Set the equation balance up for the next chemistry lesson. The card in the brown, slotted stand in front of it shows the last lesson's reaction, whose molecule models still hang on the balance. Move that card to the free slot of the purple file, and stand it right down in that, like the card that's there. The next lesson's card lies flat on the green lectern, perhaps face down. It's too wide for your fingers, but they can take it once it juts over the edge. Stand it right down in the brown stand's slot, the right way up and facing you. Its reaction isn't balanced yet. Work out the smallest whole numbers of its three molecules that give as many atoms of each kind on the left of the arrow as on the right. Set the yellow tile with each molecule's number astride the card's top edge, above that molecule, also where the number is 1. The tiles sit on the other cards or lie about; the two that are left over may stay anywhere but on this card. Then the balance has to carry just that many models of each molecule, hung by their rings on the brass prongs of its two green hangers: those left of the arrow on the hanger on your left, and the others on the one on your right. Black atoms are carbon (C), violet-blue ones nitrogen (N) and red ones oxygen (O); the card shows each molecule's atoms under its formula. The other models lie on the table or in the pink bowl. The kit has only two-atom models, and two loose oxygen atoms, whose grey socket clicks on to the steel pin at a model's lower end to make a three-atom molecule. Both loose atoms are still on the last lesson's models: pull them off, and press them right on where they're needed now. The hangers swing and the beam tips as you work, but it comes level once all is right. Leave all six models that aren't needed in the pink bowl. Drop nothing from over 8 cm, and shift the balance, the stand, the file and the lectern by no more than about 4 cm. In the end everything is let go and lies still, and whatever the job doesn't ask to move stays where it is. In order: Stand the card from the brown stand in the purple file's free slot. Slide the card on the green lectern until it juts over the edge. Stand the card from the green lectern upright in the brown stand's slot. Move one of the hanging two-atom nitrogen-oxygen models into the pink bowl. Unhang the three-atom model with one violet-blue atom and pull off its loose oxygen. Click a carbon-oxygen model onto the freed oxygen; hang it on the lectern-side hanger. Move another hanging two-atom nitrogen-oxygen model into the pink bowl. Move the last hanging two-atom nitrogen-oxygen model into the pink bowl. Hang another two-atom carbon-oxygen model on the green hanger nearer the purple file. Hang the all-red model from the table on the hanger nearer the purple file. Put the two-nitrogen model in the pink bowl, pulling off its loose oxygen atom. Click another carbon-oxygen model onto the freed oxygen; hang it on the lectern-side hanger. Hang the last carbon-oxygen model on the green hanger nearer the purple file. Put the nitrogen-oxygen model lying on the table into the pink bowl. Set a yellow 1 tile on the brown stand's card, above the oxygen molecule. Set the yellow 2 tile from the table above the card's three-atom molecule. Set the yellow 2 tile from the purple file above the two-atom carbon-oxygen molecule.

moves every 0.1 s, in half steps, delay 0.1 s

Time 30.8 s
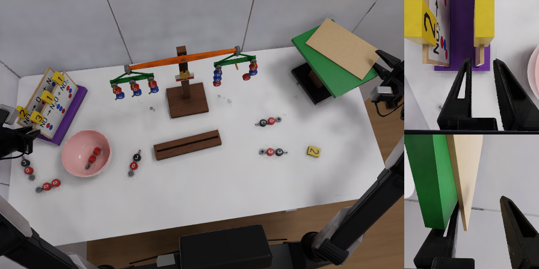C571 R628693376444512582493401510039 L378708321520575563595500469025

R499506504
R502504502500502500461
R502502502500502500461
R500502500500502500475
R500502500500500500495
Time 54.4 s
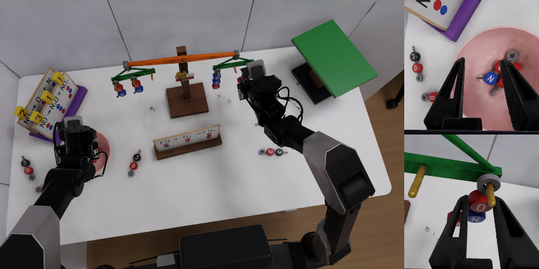C571 R535695364487538591597485520023 L409706311456570556590535527039

R508496487
R512492471
R513490464
R515492464
R512494471
R509498481
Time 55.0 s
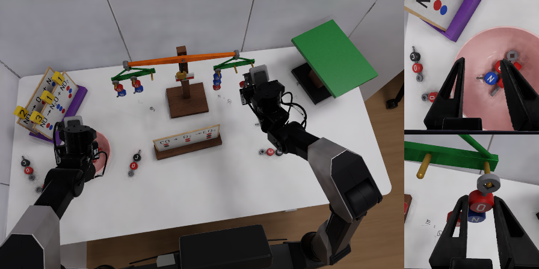C571 R537694359487538591597485520023 L409706311456570556590535527039

R506496485
R506492485
R507490483
R507490483
R507490483
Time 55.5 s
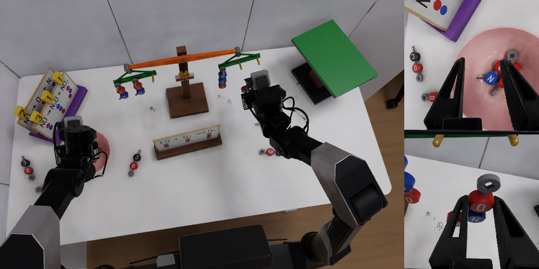C571 R538694356488540591597484520023 L409706311456570556590535527039

R506490487
R503492492
R503496496
R505498497
R505498497
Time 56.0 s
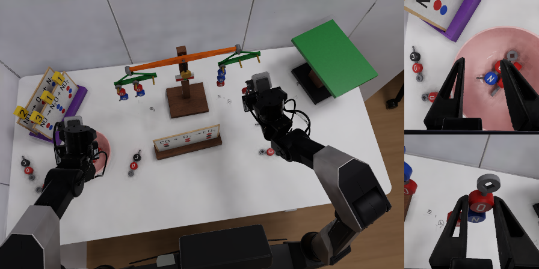C571 R538693354488539591597484520023 L409706311456570556590535527039

R505498497
R504496499
R504498499
R504496499
R504498499
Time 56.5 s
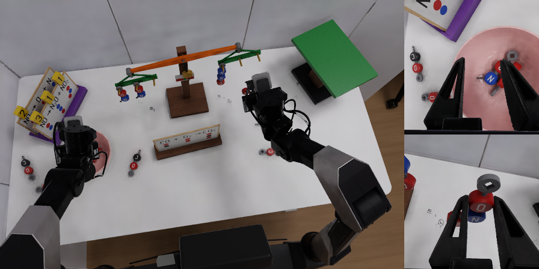C571 R538693354488539591597484520023 L409706311456570556590535527039

R504496499
R504498499
R504496499
R504496499
R504496499
R504496499
R504496499
R504498499
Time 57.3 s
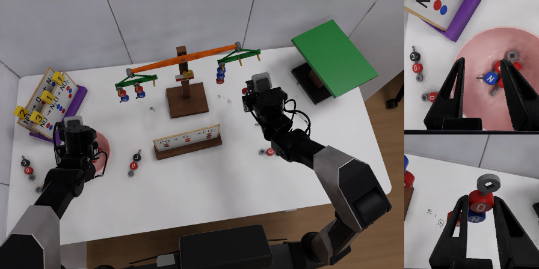C571 R538693354488539591597484520023 L409706311456570556590535527039

hold
hold
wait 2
R473484464516474498490 L546478478505522493500
R446470429531446496490 L591456459509546483500
R433464403535434497490 L613436444513560480500
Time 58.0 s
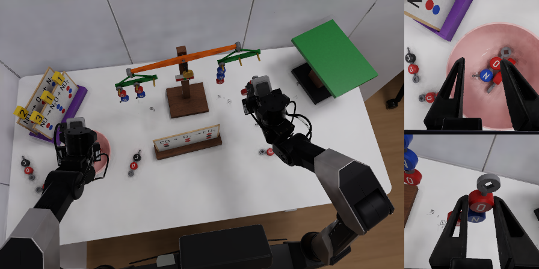C571 R535692350478533592594481529023 L414706309464572560593532518039

R436456402537436497490 L612434442515558480500
R434458401539434498490 L612440438513558480500
R433460403536434499490 L614442440513558480500
R435466406535436497490 L614442440513558482500
R435466406537436497490 L614442440513560482500
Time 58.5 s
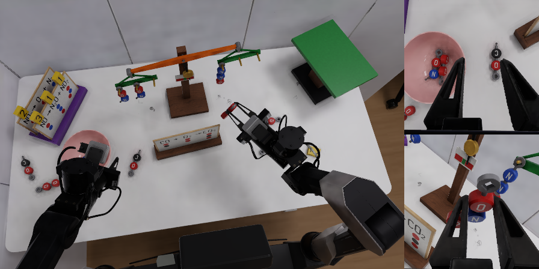C571 R518683327429508570563463568023 L442691295512567574595515471039

R435466406537436497490 L614440440513560480500
R437468406535436497490 L612438442513558480500
R435468408535436497490 L612440440513558480500
R432466409537434497490 L614440440513560480500
R431468407537434495490 L568464463510536487500
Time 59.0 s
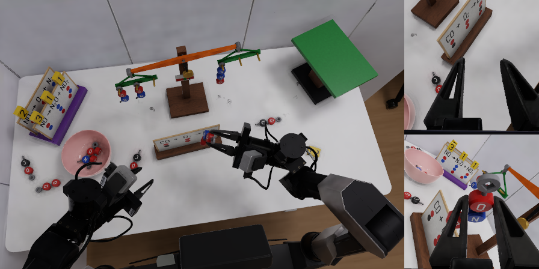C571 R503673303402495520519437575023 L470677281558554561570505429039

R430472409535436495490 L524484487505512495500
R431468407533434497490
R431468405533432497490
R454482443519460497490
R477496478504486499490
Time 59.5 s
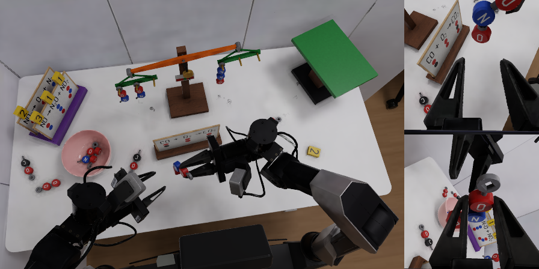C571 R488665280406501466481417552023 L476673278567549556562505422039

R494506497
R498504502
R498504502
hold
hold
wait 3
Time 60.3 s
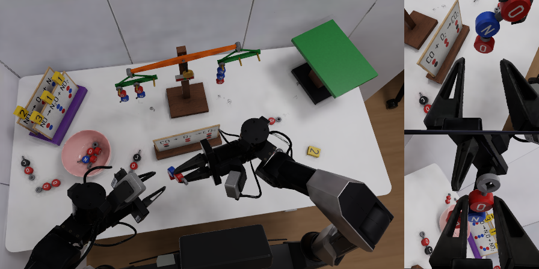C571 R486666279407502463478416550023 L476673278567549556562505422039

hold
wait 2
L513506506
L523512509501500496500
L525514512501500494500
L519518511
